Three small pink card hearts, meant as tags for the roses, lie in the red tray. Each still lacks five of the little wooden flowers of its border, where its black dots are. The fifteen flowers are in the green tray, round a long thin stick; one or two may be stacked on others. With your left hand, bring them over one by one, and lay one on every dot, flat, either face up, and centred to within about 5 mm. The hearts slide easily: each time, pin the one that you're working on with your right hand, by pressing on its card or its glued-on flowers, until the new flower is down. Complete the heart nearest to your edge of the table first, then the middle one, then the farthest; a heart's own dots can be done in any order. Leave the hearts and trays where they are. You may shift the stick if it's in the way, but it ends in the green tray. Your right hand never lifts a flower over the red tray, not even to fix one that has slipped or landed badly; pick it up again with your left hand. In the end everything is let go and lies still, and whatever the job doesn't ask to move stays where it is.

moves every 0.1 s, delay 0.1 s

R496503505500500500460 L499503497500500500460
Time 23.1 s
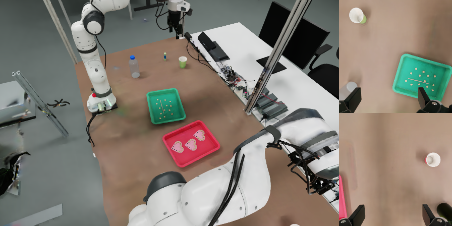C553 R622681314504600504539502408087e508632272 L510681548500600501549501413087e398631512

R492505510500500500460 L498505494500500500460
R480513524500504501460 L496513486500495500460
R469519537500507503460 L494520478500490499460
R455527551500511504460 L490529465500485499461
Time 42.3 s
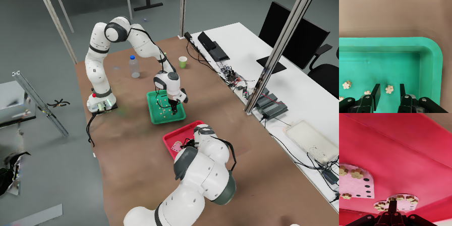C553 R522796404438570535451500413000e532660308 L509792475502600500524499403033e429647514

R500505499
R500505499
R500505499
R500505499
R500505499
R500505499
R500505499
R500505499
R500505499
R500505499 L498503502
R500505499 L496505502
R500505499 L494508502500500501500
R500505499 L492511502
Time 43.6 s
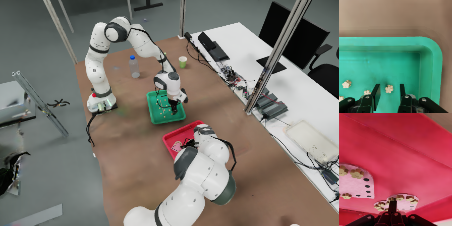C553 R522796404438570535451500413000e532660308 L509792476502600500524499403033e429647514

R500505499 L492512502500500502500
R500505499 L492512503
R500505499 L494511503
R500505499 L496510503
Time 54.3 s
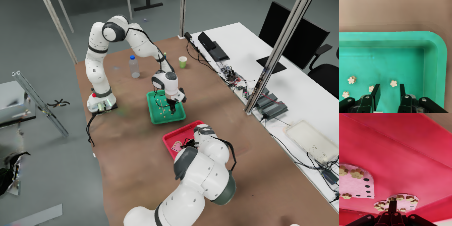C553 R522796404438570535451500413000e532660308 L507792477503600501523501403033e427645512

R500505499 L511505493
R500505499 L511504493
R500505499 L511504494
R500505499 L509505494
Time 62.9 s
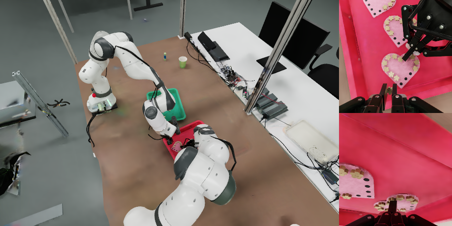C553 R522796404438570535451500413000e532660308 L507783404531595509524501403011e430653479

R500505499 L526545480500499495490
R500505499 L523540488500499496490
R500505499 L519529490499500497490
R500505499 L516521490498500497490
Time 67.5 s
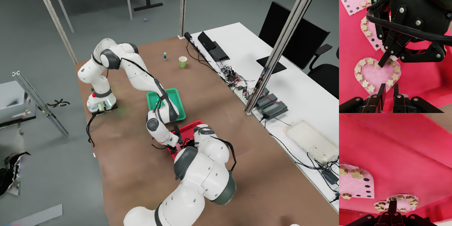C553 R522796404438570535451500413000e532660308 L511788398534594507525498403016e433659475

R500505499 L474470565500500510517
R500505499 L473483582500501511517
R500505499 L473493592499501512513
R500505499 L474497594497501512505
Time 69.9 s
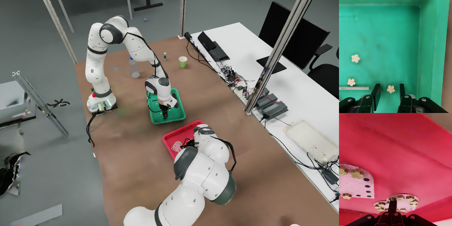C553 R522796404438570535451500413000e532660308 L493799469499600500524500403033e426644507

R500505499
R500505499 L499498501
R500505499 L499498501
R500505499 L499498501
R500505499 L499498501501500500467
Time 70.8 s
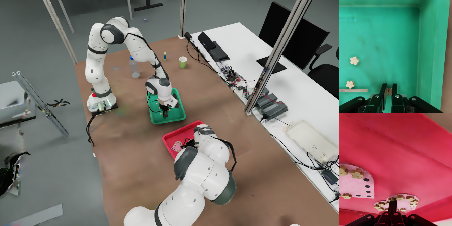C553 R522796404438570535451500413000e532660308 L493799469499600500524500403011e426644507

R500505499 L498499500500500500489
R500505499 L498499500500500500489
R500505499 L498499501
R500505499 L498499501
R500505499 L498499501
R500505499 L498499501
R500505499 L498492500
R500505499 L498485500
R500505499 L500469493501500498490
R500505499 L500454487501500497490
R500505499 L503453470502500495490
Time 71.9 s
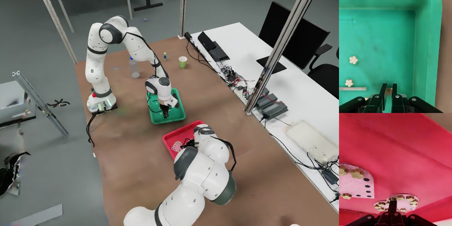C553 R522796404438570535451500413000e532660308 L494794467501600499525499403011e423642506

R500505499 L505456456503499494490
R500505499 L507472437504498493490
R500505499 L511485422503498493490
R500505499 L517494413503498493490
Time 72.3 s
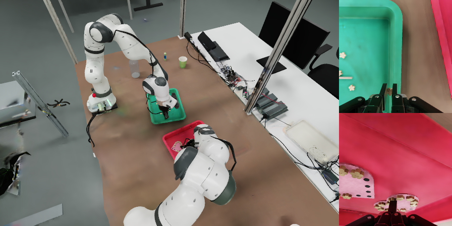C553 R522796404438570535451500413000e532660308 L496783450510600502525499403011e418639499

R500505499 L523501410503498493490
R500505499 L528507410503497494490
R500505499 L531511409503497494490
R500505499 L533519416503497494490
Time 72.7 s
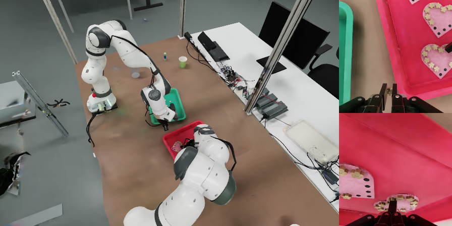C553 R522796404438570535451500413000e532660308 L499780423518598504526499404011e422644489

R500505499 L535526423503497494490
R500505499 L534537443503497495490
R500505499 L534546460503497495490
R500505499 L530545478502497497490
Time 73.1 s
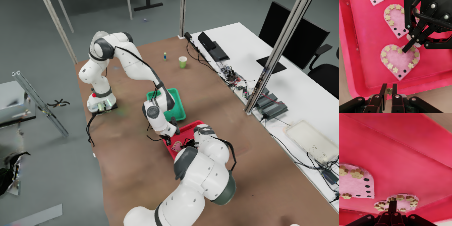C553 R522796404438570535451500413000e532660308 L504785403525597506528499404011e430653479

R500505499 L527541490502498498490
R500505499 L522530495
R500505499 L519521496
R500505499 L515513495
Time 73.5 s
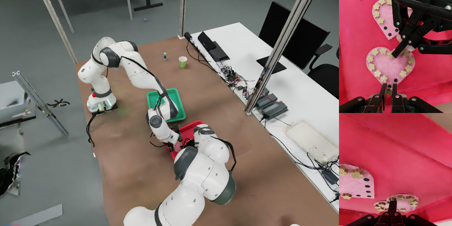C553 R522796404438570535451500413000e532660308 L508795402525596508529501404011e435661474

R500505499 L512508495
R500505499 L510506495
R500505499 L509506496
R500505499 L509506496
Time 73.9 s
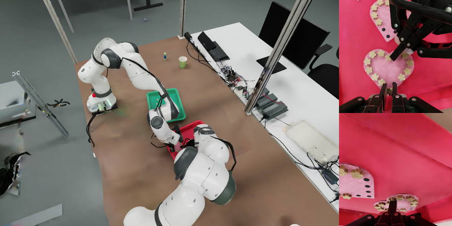C553 R522796404438570535451500413000e532660308 L509795402525596508529501404011e435662473

R500505499 L509507497
R500505499 L508507497
R500505499 L505506498
R500505499 L503504498
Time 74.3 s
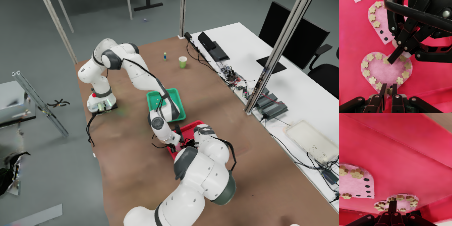C553 R522796404438570535451500413000e532660308 L511797401526596508529500404011e436663473

R500505499
R500505499
R500505499 L500497501
R500505499 L499498502
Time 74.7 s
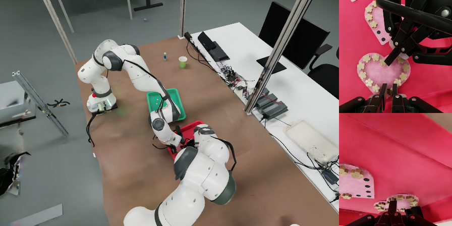C553 R522796404438570535451500413000e532660308 L511797400526596508529500404011e437664472

R500505499 L499498502
R500505499 L498498502
R500505499 L498498502
R500505499 L498498502
R500505499 L498498502
R500505499 L498498502
R500505499 L498498502
R500505499 L498498502
R500505499 L498498502
R500505499 L498498502
R500505499 L498499502
R500505499 L498499502
R500505499 L498500502
R500505499 L498500501
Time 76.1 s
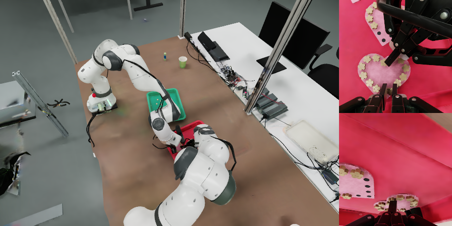C553 R522796404438570535451500413000e532660308 L511797401526596508529500404011e437664472

R500505499
R500505499
R500505499
R500505499
R500505499 L500500500499500500514
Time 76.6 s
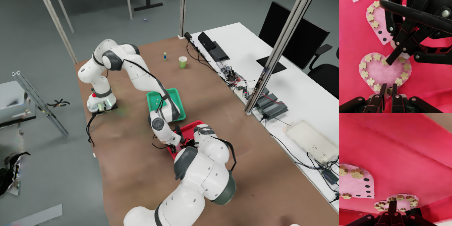C553 R522796404438570535451500413000e532660308 L511797401526596509529501404011e436664473

R500505499 L500500500499500500505
R500505499
R500505499
R500505499
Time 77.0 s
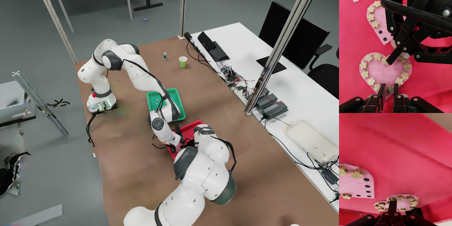C553 R522796404438570535451500413000e532660308 L511797401526596509529501404016e436664473

R500505499
R500505499
R500505499
R500505499
R500505499
R500505499
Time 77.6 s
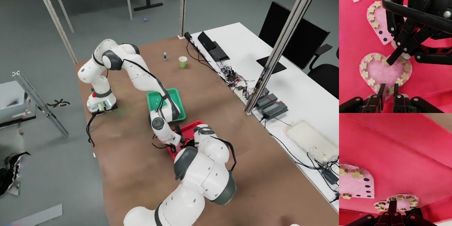C553 R522796404438570535451500413000e532660308 L511797401526596508529500404016e436664473

R500505499 L498493499
R500505499 L496487499500500501500
R500505499 L492472507500498502500
R500505499 L487460515499496504500
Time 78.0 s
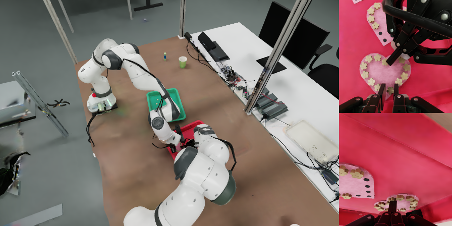C553 R522796404438570535451500413000e532660308 L511795401527596507530499404016e435661475

R500505499 L484461538499495506500
R500505499 L484465559500495507500
R500505499 L484478581500494508517
R500505499 L485489593499494509517
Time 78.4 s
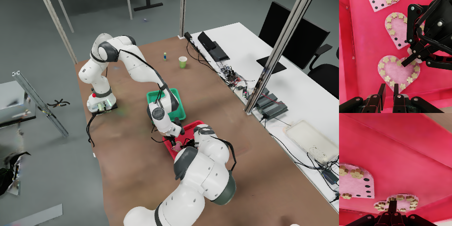C553 R522796404438570535451500413000e532660308 L509784413522597507537499407019e431653482

R500505499 L485495597497494509514
R500505499 L485498596496494509505
R500505499 L484497593496494509500
R500505499 L485496590495494509500
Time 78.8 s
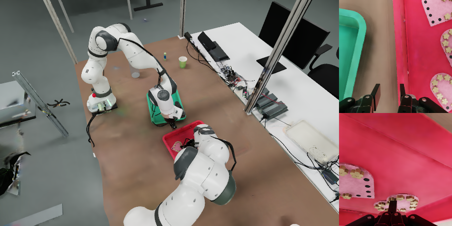C553 R522796404438570535451500413000e532660308 L507785444513599506545500411033e425645495

R500505499 L486495587495495508500
R500505499 L488494585495495507500
R500505499 L490503575496496506500
R500505499 L491511565496496506500
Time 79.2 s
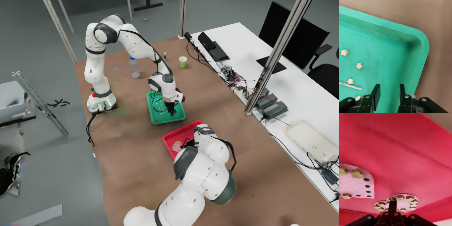C553 R522796404438570535451500413000e532660308 L504785473505600504553501415033e421641505

R500505499 L494524543496497505500
R500505499 L497534526496498504500
R500505499 L500536509496500503500
R500505499 L503535498497502502500
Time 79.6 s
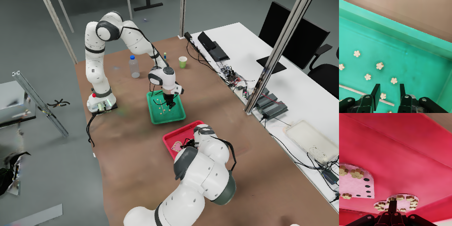C553 R522796404438570535451500413000e532660308 L501791488501600502558501418033e421641509

R500505499 L505528494498503502500
R500505499 L507521493498503501500
R500505499 L510513493
R500505499 L511508494
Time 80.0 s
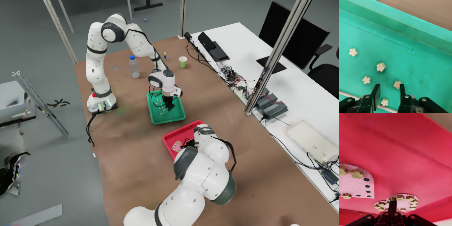C553 R522796404438570535451500413000e532660308 L499797487499600500558500418033e425644511

R500505499 L512506495
R500505499 L512505495
R500505499 L512505495
R500505499 L511505495
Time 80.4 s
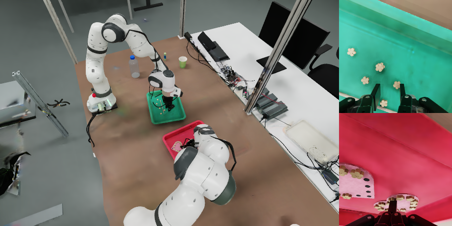C553 R522796404438570535451500413000e532660308 L500797487500600500558500418033e426644511

R500505499 L510505495
R500505499 L507505497
R500505499 L504504499
R500505499 L501502501
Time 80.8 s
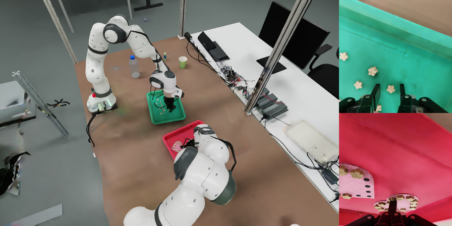C553 R522796404438570535451500413000e532660308 L502799486500600499556499417033e427645511

R500505499
R500505499 L498498501
R500505499 L498498501
R500505499 L498498501
R500505499 L498498501
R500505499 L498498501
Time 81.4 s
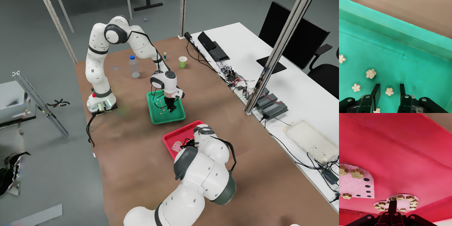C553 R522796404438570535451500413000e532660308 L503799486500600499556500417033e428646511

R500505499 L498498501
R500505499 L498498501
R500505499 L498498500
R500505499 L498498500
R500505499 L498498500
R500505499 L499498500
R500505499 L499498500
R500505499
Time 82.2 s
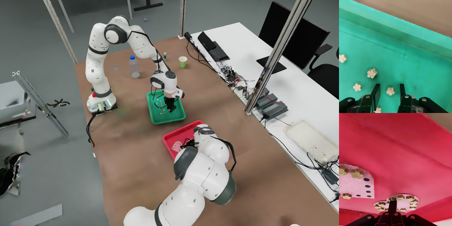C553 R522796404438570535451500413000e532660308 L502799486499600500556500417033e428646511

R500505499
R500505499
R500505499
R500505499
R500505499 L498500499
R500505499 L498500499
R500505499 L498500500500500500467
R500505499 L498500500500500500467
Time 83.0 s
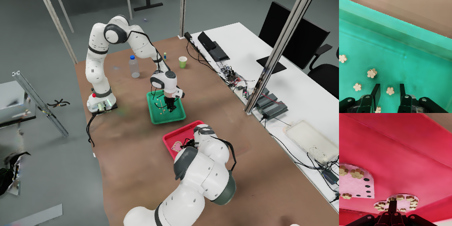C553 R522796404438570535451500413000e532660308 L502798486499600500556500417030e428646511

R500505499 L499500500500500500470
R500505499 L500500500500500500480
R500505499 L500500500500500500489
R500505499 L500500500500500500489
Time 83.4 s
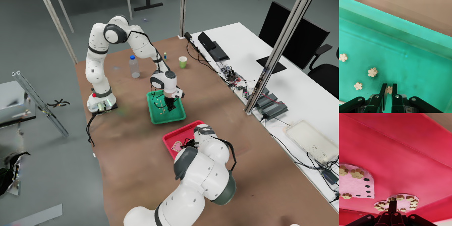C553 R522796404438570535451500413000e532660308 L502798486499600500555500417011e427645511

R500505499 L500500500500500500489
R500505499
R500505499
R500505499
R500505499
R500505499 L500494500
R500505499 L500487499
R500505499 L500471493501501498490
R500505499 L500457486501501497490
R500505499 L499456468502502496490
R500505499 L498459453503503495490
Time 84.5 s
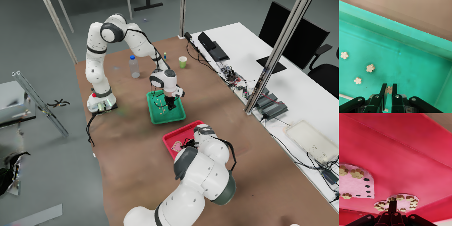C553 R522796404438570535451500413000e532660308 L503790482502600501554500416011e423642508

R500505499 L497474433504503495490
R500505499 L497487418504502494490
R500505499 L499497411504502494490
R500505499 L504502408504502493490
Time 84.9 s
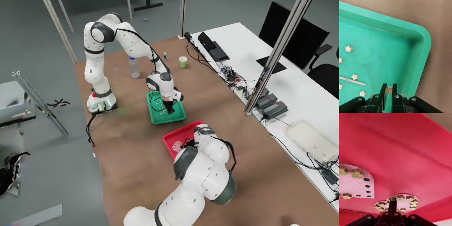C553 R522796404438570535451500413000e532660308 L501782460508600504550500413011e418639500

R500505499 L510505408504502493490
R500505499 L514508407504502493490
R500505499 L517511407504502494490
R500505499 L518513407503501494490
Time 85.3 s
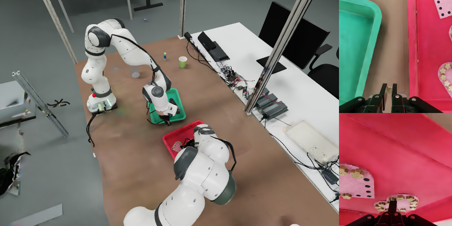C553 R522796404438570535451500413000e532660308 L499780432516598508545500411011e420642491

R500505499 L520520415503501494490
R500505499 L522527423503501494490
R500505499 L525539443503500495490
R500505499 L527548459503499496490
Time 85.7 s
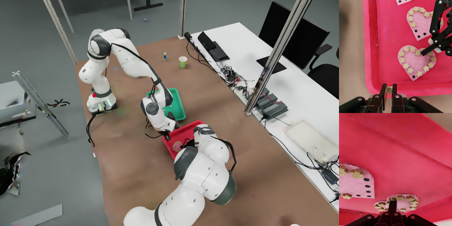C553 R522796404438570535451500413000e532660308 L500782409522597510541500409011e426650480

R500505499 L527548477502498497490
R500505499 L525545488
R500505499 L522534493
R500505499 L519525494
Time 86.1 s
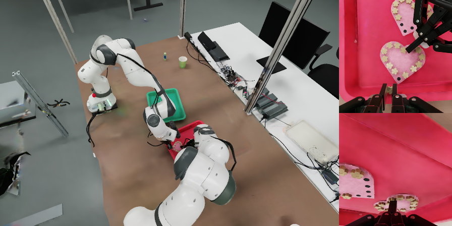C553 R522796404438570535451500413000e532660308 L504793405523597512542502409011e432657474

R500505499 L515517492
R500505499 L513513492
R500505499 L511511492
R500505499 L510511492
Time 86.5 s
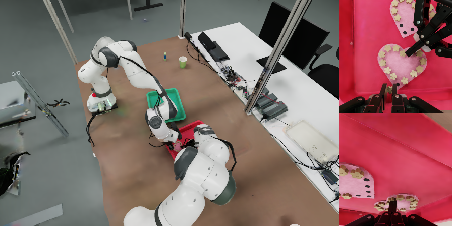C553 R522796404438570535451500413000e532660308 L505794405523596513542502409011e433659473

R500505499 L510511493
R500505499 L510512493
R500505499 L508511494
R500505499 L506509495
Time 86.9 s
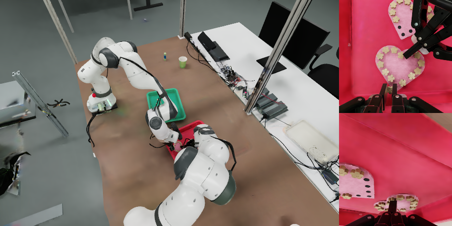C553 R522796404438570535451500413000e532660308 L507796404524596513543501410011e434661473

R500505499 L503505496
R500505499 L502501498
R500505499 L501498499
R500505499 L500498500
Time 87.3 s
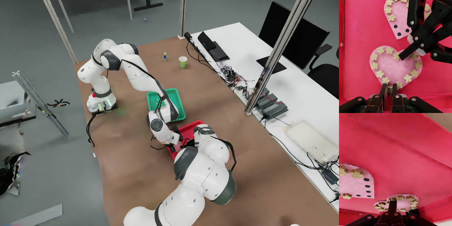C553 R522796404438570535451500413000e532660308 L508797403525596512543500410011e435663472

R500505499 L499498501
R500505499 L498499502
R500505499 L498499502
R500505499 L498499502
R500505499 L498499502
R500505499 L498499502
R500505499 L498499502
R500505499 L498499502
R500505499 L498499502
R500505499 L498499502
R500505499 L498499502
R500505499 L499499501
R500505499 L499498501
R500505499 L499498501
R500505499 L499498501500501500514
R500505499 L500498501500501500505
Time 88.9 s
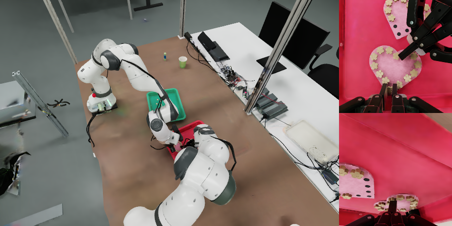C553 R522796404438570535451500413000e532660308 L508797403525596512543500410011e435663472

R500505499 L500498501500500500505
R500505499
R500505499
R500505499
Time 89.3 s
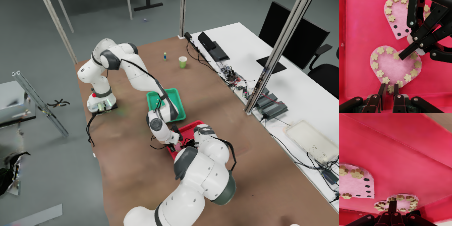C553 R522796404438570535451500413000e532660308 L508797403525596512543500410016e434662472

R500505499
R500505499
R500505499
R500505499
R500505499
R500505499 L498495499500502501500
R500505499 L497489499500504501500
R500505499 L490473501499507502500
R500505499 L484459504499510503500
R500505499 L479453509499512503509
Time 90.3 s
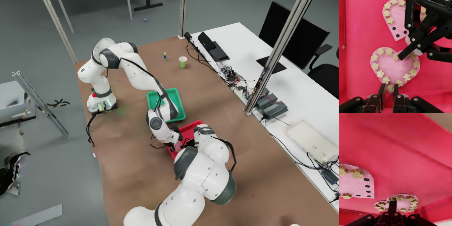C553 R522796404438570535451500413000e532660308 L507792403525596510538500408016e433659474

R500505499 L477453515499513504509
R500505499 L478464516500511503506
R500505499 L481475515500509503500
R500505499 L485487509500506503500
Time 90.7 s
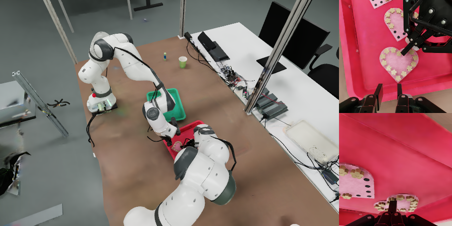C553 R522796404438570535451500413000e532660308 L503780407525596508528500404025e427651480

R500505499 L489495503499504503500
R500505499 L492499499499503503500
R500505499 L494501497498502502500
R500505499 L496500496
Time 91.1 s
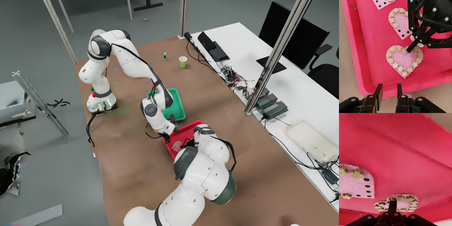C553 R522796404438570535451500413000e532660308 L501779409524597508526501403025e425648482

R500505499 L496499496
R500505499 L498499497
R500505499 L499499498
R500505499
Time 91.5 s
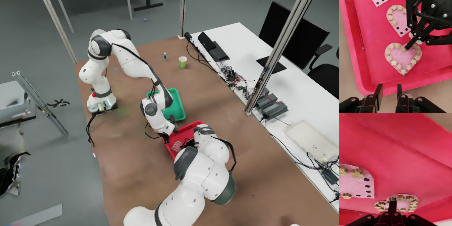C553 R522796404438570535451500413000e532660308 L500779408523597506525500403025e425648482

R500505499
R500505499
R500505499
R500502499 L500500507500500501508
R500499499 L501500514500500501508
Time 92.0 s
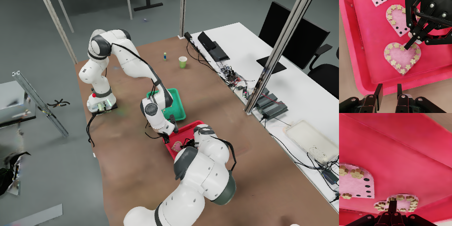C553 R522796404438570535451500413000e532660308 L500779408523597506525500403027e425648483

R500496499 L503501534500501502506
R500493499 L505501552500502502500
R500489499 L506501574500503504500
R499484499 L506500588499503504500
